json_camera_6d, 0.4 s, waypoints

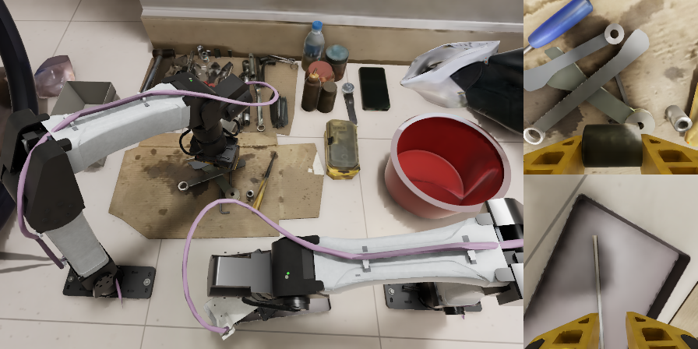R -23 223 590, -27 42 87, -58 -79 20, 17. L -98 -30 714, 5 40 92, 96 23 -15, 33. Camera 722, -2 -46 -89
{"right": {"position": [-0.023, 0.223, 0.590], "rotation": [-0.766, 0.452, -0.458, -0.583, -0.788, 0.199], "gripper": 0.017}, "left": {"position": [-0.098, -0.030, 0.714], "rotation": [0.269, -0.889, 0.370, 0.962, 0.227, -0.152], "gripper": 0.033}}

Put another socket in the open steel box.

{"right": {"position": [-0.023, 0.223, 0.590], "rotation": [-0.766, 0.451, -0.458, -0.583, -0.788, 0.199], "gripper": 0.018}, "left": {"position": [-0.235, -0.085, 0.714], "rotation": [0.192, -0.901, 0.389, 0.981, 0.162, -0.111], "gripper": 0.000}}
